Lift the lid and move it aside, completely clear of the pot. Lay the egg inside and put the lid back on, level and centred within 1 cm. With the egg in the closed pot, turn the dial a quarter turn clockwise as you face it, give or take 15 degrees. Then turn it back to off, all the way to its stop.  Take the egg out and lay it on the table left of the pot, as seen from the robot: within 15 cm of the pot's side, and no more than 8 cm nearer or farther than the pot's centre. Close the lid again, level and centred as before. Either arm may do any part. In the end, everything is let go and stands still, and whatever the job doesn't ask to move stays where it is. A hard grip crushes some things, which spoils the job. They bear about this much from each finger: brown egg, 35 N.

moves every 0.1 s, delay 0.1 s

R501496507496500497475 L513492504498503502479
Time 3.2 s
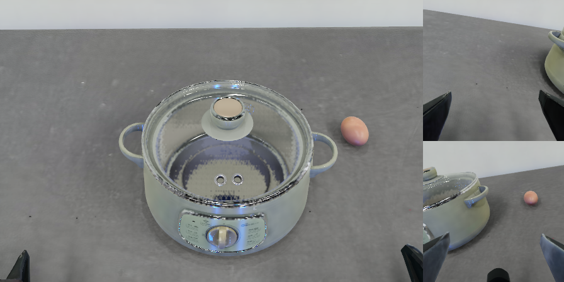C547 R563620322466522592593524528089 L435628325510528596598481495089

R502492514492500494475 L525485508496506503479
R502484524490499491486 L536468514497509505488
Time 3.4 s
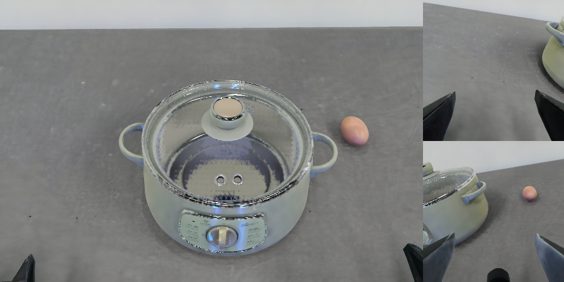C547 R563620324467530590594524526066 L441630325515536592598483491070

R503482530489499489500 L541457519498510505500
R503485536487498487500 L547458523498512505500
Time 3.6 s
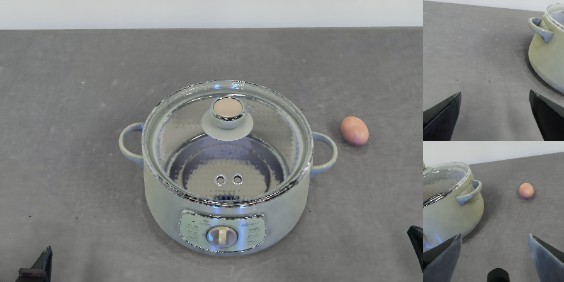C547 R564617329469539587595520525065 L449624328521540589598486483069

R504489540485498486500 L550461525498513505500
R505496545482497486500 L554464528498514505500
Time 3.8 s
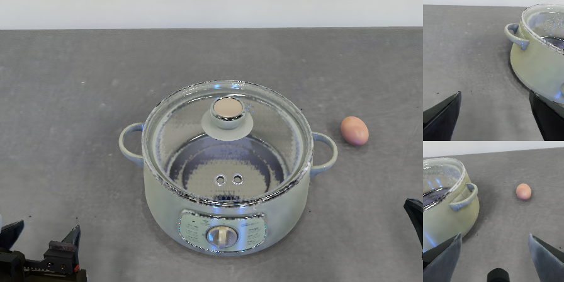C547 R564614337471550582596514525065 L458619332527545585596489475069

R505501547482497486500 L555466530499515505500
R504507549482496487500 L556469534500515504500
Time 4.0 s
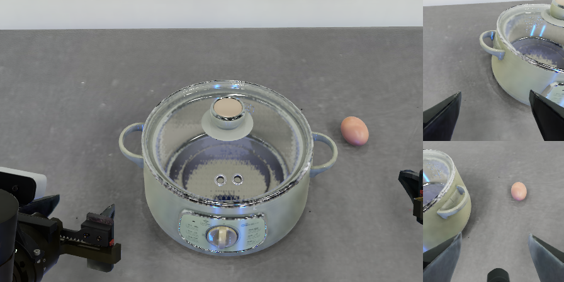C547 R565613344474559577596510525065 L466616336531548582595491469069

R503511551482495487500 L558472535500516503500
R503515552482495489500 L559475537500517503500
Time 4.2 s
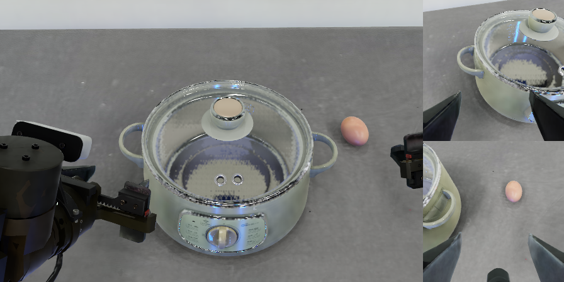C547 R565614354477569569596505526065 L476612342537550578591494460069

R503518551483495489500 L559477538501517503500
R503522548484495491500 L549483531501515503500
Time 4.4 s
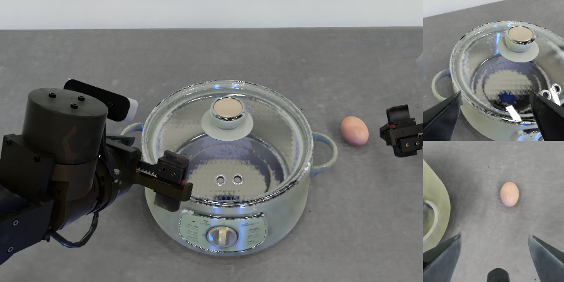C547 R566617368481579558596501529065 L490607352546552572586495449069

R502524546484494492500 L539487524501512502500
R501526542485494493500 L521490514501507501500
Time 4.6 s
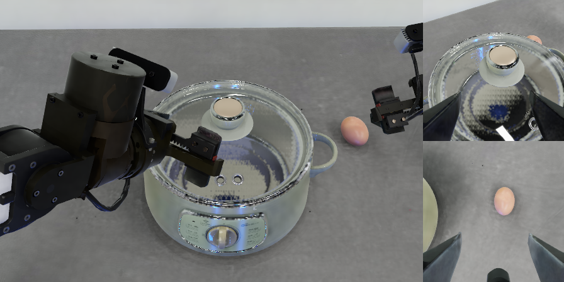C547 R566619376483584552595500532065 L496606355550553569582496443069

R501527538485495493500 L509493506501503500500
R501529532486495494500 L503494503
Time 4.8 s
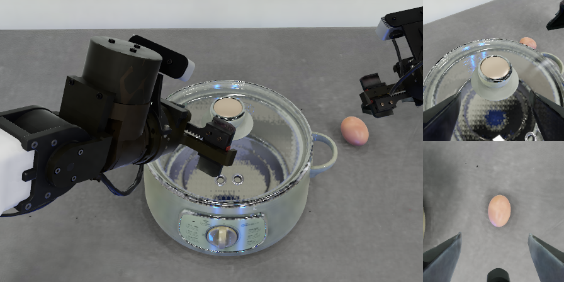C547 R566623385485588544594498535065 L499606357552554567580497441069

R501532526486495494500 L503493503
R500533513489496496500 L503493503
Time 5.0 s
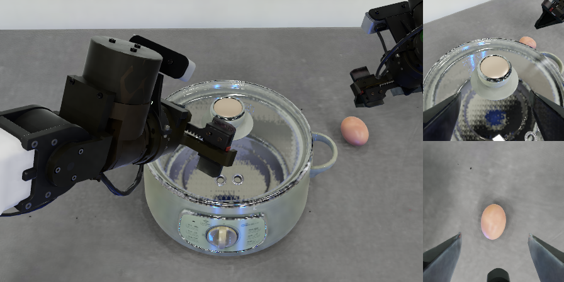C547 R566629394488593536592498538065 L499606357552554566580497440069

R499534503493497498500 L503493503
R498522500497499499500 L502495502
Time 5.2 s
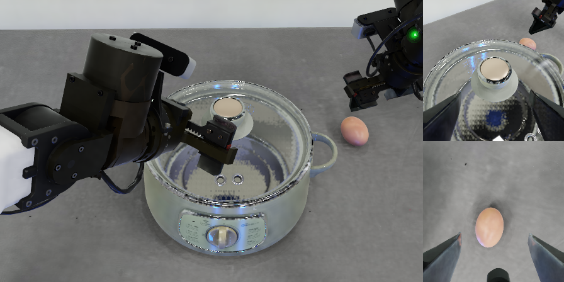C547 R566635394489594531592498540065 L499605358552553567580497440069

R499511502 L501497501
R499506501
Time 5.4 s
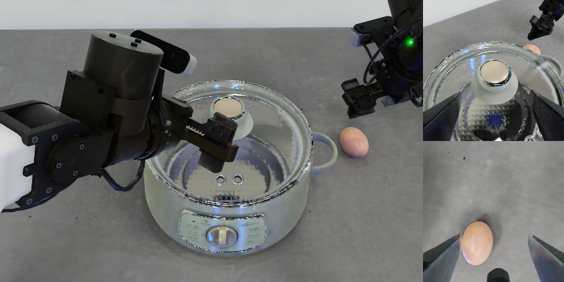C547 R566636394489594531592498540065 L500604358552553567580497440069

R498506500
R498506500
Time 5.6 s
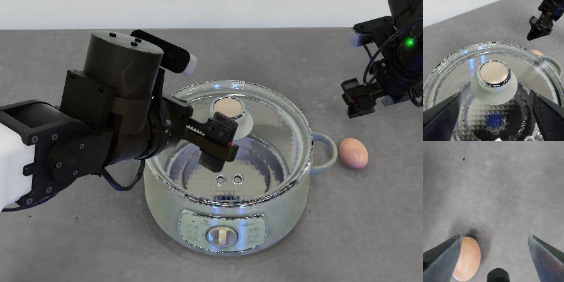C547 R566636394489594531592498540065 L500604358552553567580497440069

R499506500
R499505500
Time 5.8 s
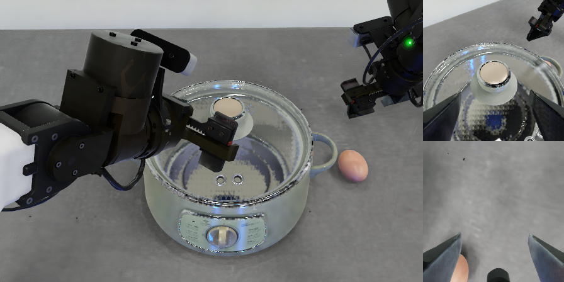C547 R566637394489595531592498540065 L500604358552553567580497440069

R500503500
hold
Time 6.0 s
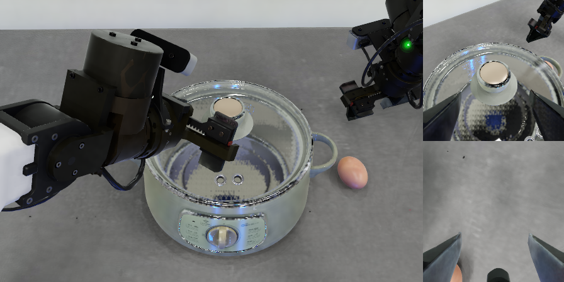C547 R566637394489595530592498540065 L500604358552553567580497440069

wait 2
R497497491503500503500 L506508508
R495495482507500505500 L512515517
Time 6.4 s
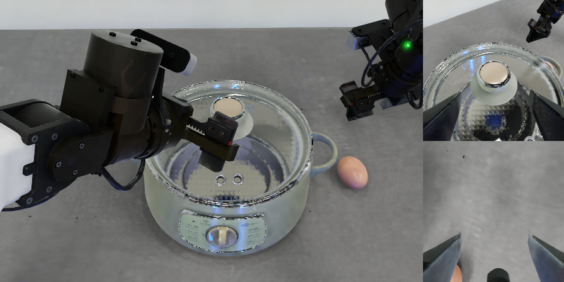C547 R566638393489595530592498540065 L500605358552553567580497440069

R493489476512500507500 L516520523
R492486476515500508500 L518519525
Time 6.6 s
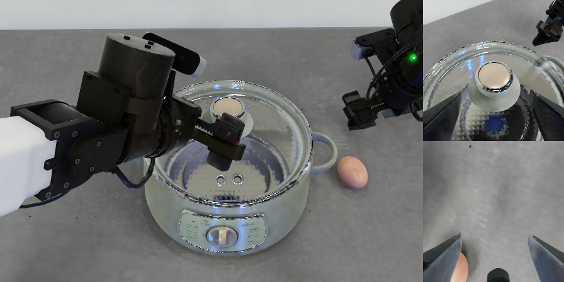C547 R565637387485592535591499540065 L503610363552554566580497440069

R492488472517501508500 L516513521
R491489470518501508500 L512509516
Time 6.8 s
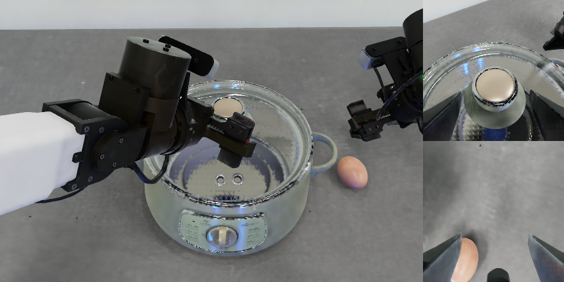C547 R564636380481588543592500540065 L506614367552554566580497440069

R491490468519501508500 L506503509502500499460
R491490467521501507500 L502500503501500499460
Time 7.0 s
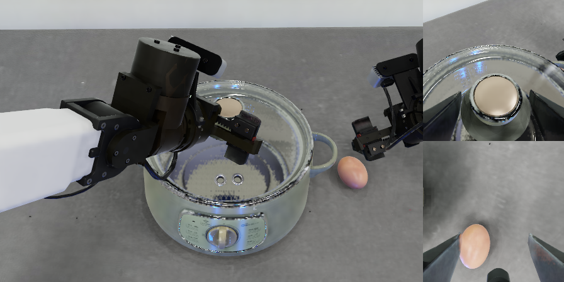C547 R563636374479584550592500539065 L508614369552553566580497440062

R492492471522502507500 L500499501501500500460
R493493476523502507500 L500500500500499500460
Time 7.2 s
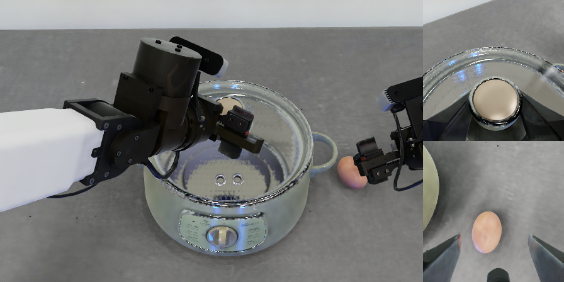C547 R562636367476577560592499539065 L508614369553553567580497440045

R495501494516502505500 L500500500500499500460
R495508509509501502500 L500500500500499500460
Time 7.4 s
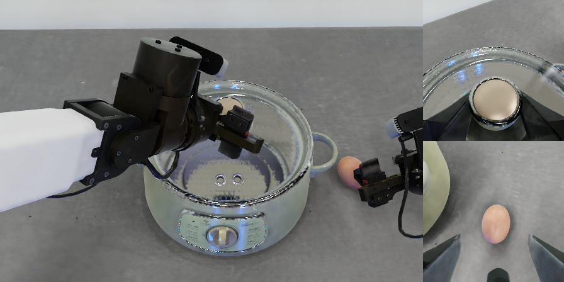C547 R560636362474568568593498538065 L508614369553553567580497440045

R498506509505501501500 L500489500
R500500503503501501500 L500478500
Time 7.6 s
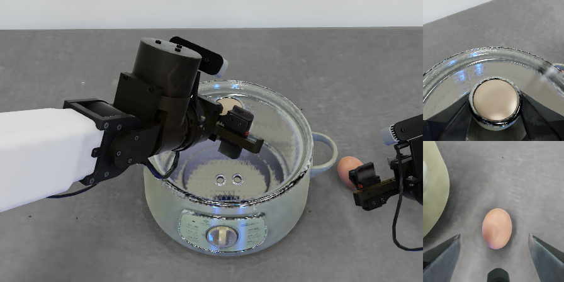C547 R560639364473565571593497537065 L508614369552553566580497440045

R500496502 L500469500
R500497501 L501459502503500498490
